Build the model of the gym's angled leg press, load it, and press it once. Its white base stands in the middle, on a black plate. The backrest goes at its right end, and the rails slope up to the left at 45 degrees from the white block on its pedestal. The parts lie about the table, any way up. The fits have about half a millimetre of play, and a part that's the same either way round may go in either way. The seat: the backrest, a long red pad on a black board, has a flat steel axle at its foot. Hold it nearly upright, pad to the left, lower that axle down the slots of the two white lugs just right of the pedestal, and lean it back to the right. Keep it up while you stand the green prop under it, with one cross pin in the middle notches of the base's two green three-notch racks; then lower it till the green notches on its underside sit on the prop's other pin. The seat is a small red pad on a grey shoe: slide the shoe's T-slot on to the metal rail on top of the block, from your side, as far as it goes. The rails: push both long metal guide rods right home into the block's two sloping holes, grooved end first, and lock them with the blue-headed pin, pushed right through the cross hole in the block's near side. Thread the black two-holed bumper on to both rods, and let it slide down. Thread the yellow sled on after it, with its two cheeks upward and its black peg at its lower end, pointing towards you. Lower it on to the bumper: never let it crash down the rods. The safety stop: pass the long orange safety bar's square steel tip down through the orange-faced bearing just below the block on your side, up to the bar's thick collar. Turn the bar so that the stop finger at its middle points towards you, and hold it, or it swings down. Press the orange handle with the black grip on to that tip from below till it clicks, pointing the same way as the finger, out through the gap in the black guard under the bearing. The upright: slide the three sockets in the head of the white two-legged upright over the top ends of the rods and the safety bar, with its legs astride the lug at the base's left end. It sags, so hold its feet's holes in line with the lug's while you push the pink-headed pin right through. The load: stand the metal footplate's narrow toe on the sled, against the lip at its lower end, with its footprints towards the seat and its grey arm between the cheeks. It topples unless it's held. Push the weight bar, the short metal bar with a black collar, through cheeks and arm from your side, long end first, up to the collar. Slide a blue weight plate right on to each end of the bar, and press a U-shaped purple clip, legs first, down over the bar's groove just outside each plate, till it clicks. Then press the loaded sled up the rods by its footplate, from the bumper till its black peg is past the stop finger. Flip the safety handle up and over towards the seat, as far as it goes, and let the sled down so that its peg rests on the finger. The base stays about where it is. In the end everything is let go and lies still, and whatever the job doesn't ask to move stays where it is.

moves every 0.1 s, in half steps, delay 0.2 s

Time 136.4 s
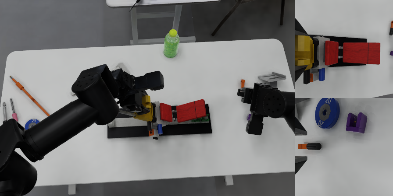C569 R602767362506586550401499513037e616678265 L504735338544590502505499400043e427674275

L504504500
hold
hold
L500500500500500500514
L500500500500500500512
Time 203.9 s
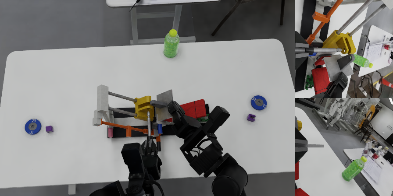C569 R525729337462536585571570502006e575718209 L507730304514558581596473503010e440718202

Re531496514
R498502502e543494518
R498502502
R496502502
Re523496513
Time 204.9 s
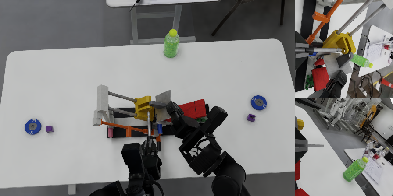C569 R524730337462536585572569503006e588716214 L507730304514558581596473503010e440718202

Re521494511
hold
hold
hold
hold
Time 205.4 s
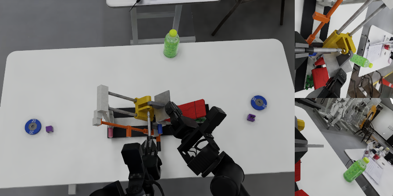C569 R523731337462536585572570503006e588716215 L507730304514558581596473503010e440718202

hold
hold
hold
hold
hold
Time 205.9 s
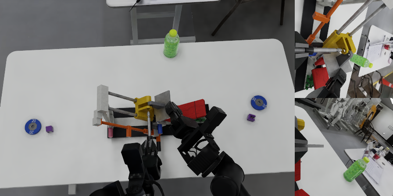C569 R523731337462536585572569502006e589716215 L507730304514558581596473503010e440718202

R496504500
R492508500
R488510499
R488510499e508498510
R492508500e513496513
R496508500
R498504500
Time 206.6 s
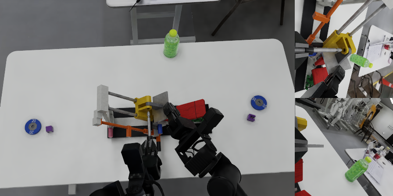C569 R522733337462536585572570502006e589716216 L507730304514558581596473503010e440718202

hold
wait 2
L500500508
L499500516
L497496518
L499494518e485500527
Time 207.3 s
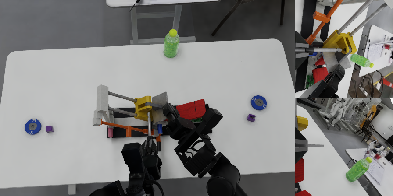C569 R521733337462536585572570502006e590716217 L507731305514558580596473503010e440718203

L499496518e480498531
L495498516
L497498514
L497498516
L497498516e489498525
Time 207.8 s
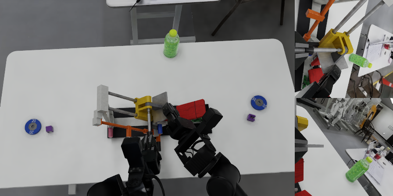C569 R521733337462536585572570503006e590716217 L507730308514558580596473503010e438718208

L498498510e489498519
L498498506
hold
hold
hold
